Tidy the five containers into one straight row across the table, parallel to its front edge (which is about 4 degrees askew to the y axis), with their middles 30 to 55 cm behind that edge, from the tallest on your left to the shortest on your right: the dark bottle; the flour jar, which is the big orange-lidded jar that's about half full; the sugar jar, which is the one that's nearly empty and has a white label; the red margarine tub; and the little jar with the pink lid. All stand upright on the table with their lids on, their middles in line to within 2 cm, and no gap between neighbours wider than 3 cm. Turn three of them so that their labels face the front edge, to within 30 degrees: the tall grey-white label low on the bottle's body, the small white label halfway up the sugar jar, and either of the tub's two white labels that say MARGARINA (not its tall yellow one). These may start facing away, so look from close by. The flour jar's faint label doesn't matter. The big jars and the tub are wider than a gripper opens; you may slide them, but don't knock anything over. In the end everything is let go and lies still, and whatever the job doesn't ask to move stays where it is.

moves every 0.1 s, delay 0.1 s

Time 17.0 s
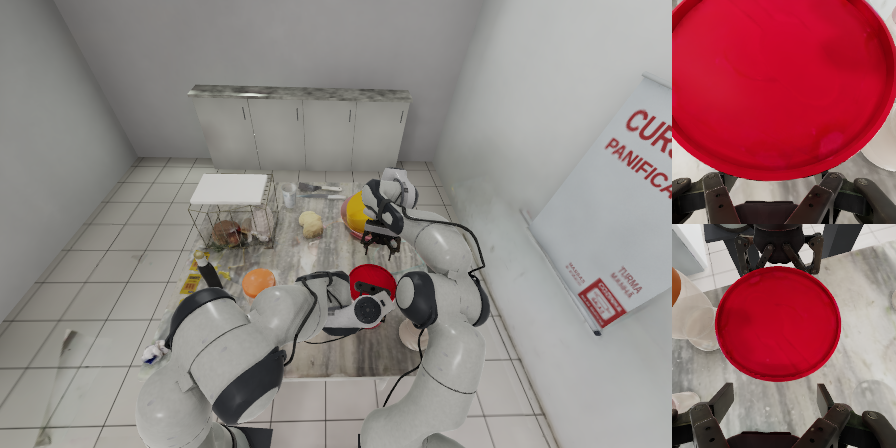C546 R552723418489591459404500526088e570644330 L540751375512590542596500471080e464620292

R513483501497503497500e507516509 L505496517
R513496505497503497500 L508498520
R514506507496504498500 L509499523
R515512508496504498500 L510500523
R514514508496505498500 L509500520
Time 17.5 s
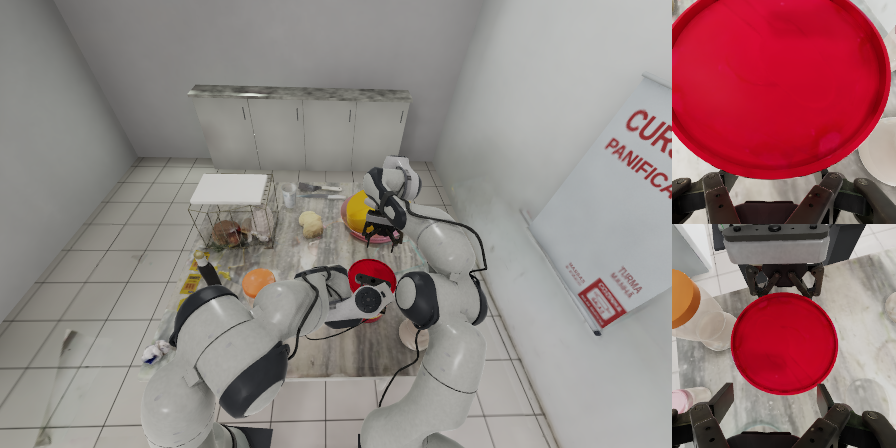C546 R553713419490591460403501525088e570645331 L541750382512590542596500471080e465622295

R512514506496504498500 L507500513
R511512504496504497500 L507499510
R511511503496503497500 L506498508
R512510503496503497500e506524513 L506497509
R512510503496503497500e506525513 L505497510
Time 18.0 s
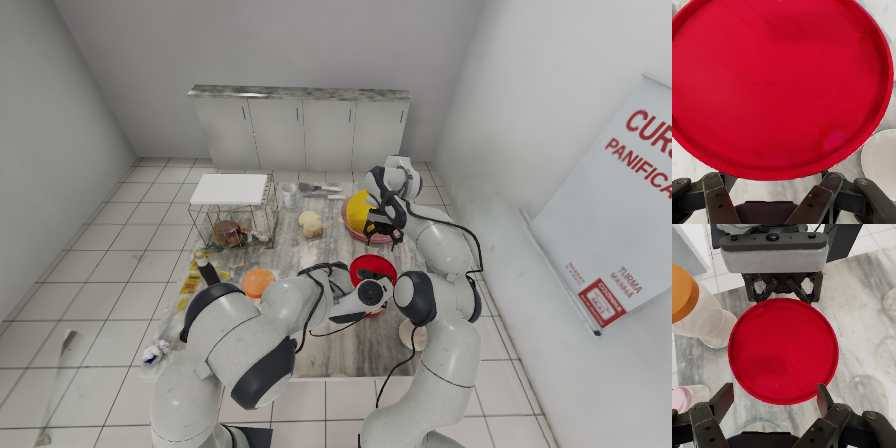C546 R554714421490591459403500526088e570649333 L543751387512590542596500471080e467624297

R512511503496504498500 L505497510
R512512503496505499500 L505497510
R514512501497506499500 L504498507
R514511500497505498500 L503498504
R513511498497505498500 L502498501
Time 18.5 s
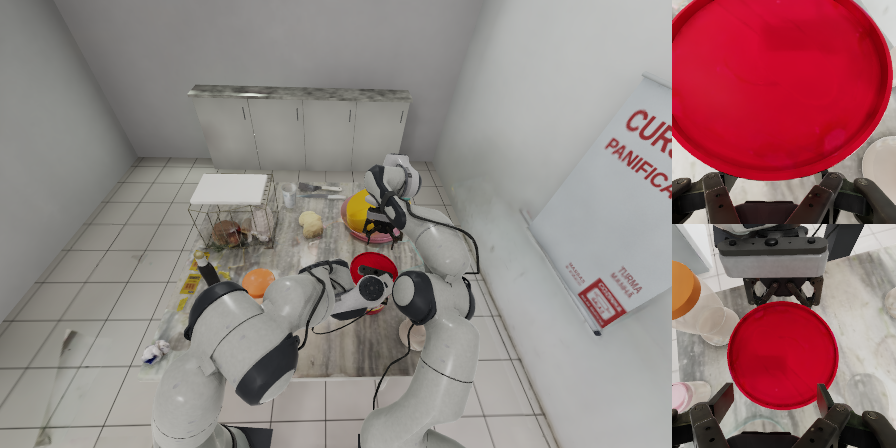C546 R554714423490591459403501525088e569653336 L544751391512590542596500471080e468625299

R512510498496504498500 L502497500
R512510497496504498500 L502497500
R510510498497504499500 L502497500
R506508499498503500500 L501497500
R504504499 L500497500
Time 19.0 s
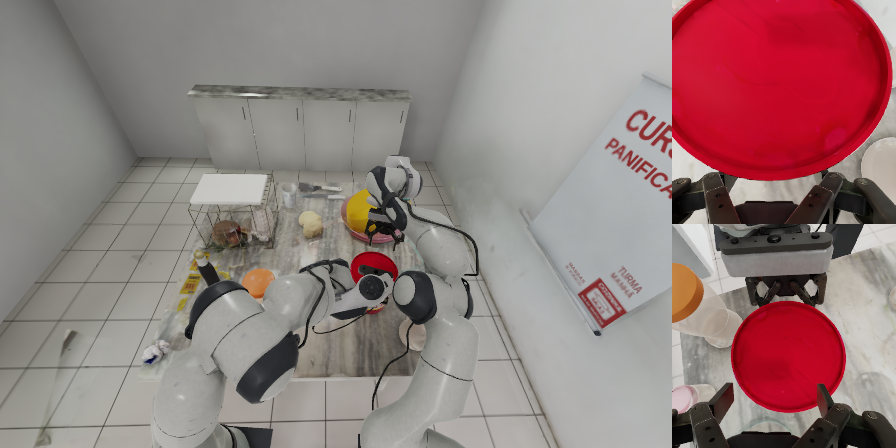C546 R556717423491590457404503528088e570655337 L545751391513590542596500471080e468625300

L500498499
R499497499 L500498499
R498496499 L500498499
R499497499 L500498499
L500498499
